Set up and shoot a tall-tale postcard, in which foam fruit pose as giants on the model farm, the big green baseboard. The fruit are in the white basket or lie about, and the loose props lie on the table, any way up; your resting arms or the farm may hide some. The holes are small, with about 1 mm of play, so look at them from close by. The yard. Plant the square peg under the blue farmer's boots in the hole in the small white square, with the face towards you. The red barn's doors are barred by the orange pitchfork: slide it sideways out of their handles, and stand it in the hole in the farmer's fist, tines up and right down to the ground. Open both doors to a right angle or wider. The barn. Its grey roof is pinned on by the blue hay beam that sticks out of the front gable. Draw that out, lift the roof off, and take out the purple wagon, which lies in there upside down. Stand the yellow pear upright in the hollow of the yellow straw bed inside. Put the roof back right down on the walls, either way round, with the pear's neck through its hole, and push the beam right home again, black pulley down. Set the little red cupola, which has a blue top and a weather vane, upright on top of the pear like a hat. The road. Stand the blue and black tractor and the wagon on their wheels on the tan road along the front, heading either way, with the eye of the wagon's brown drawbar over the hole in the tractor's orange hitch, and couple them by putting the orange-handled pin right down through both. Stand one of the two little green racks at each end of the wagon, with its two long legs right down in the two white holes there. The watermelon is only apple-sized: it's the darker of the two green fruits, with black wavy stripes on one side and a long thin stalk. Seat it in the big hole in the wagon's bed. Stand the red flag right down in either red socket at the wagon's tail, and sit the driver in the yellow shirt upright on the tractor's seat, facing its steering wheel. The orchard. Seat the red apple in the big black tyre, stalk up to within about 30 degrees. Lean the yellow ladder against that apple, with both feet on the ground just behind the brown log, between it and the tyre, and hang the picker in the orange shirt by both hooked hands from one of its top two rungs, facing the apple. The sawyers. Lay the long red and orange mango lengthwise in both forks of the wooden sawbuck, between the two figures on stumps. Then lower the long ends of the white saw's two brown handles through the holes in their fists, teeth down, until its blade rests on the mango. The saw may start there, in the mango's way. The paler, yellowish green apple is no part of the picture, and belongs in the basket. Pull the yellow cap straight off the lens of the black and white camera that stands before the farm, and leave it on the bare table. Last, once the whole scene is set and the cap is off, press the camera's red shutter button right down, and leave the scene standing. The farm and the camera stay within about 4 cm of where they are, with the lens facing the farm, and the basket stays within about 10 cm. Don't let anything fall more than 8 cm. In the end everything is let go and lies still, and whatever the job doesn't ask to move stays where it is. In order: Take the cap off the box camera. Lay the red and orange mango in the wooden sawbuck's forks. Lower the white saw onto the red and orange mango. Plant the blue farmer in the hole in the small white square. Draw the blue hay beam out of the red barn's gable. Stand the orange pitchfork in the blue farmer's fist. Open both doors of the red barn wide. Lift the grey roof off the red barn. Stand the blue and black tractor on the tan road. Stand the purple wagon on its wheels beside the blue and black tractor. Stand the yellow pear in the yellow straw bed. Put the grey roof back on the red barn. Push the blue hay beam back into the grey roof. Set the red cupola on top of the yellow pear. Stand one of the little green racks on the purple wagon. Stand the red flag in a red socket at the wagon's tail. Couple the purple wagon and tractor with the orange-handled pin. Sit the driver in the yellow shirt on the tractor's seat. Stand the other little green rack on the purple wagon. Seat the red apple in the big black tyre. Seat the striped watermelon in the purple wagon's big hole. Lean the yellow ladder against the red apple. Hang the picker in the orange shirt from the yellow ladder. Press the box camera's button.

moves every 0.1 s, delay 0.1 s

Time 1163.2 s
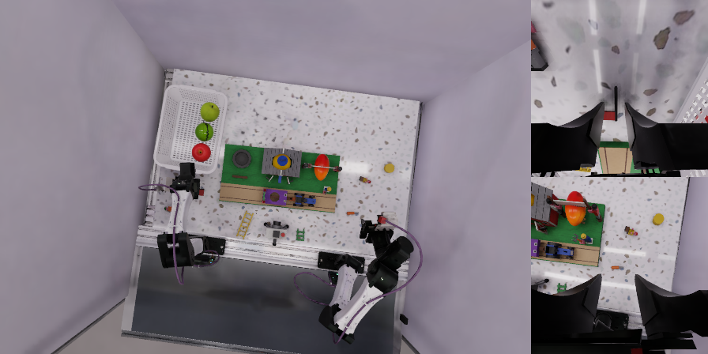C587 R600799224497566575600500503053 L424854249468595498508505600035

L500502502
L500502503
L500502502
L500502502
L500502502
L500502502
L500502502
L500502502
L500502502
L500502502
L500502502
L500502502500502500466
L500502502500502500466
L500502501500502500478
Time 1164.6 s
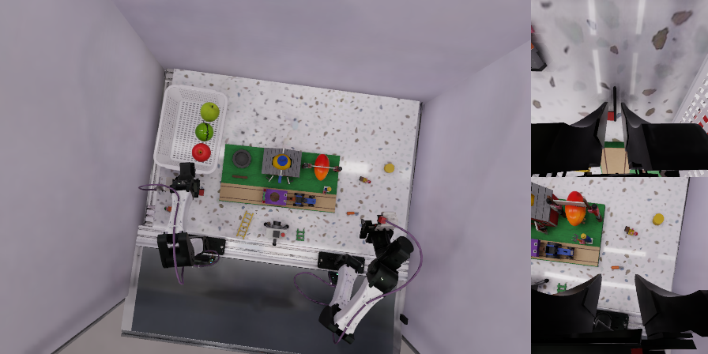C587 R600799224497566575600500503053 L424854249468595499508504600013

hold
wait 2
L500491499499500500497
L500480497
L500472497
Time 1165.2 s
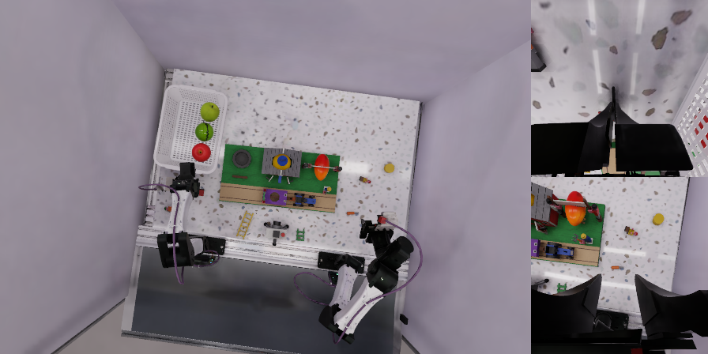C587 R600799224497566575600500503053 L424854249468595499509504600004

L500464500
L499462505
L499465505
L499473501
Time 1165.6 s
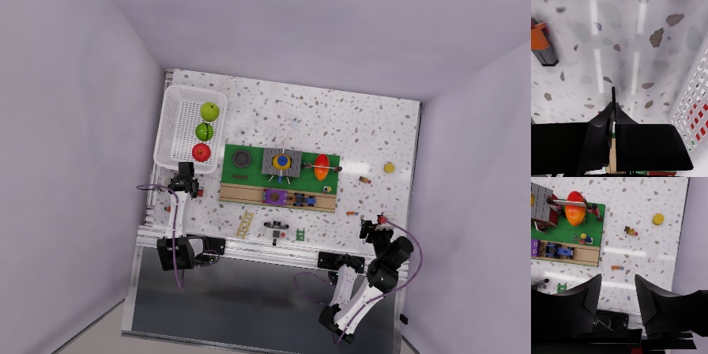C587 R600799224497566575600500503053 L425848249468595498509505599004

L499477500
L499481501
L499483504
L499484505503499501497
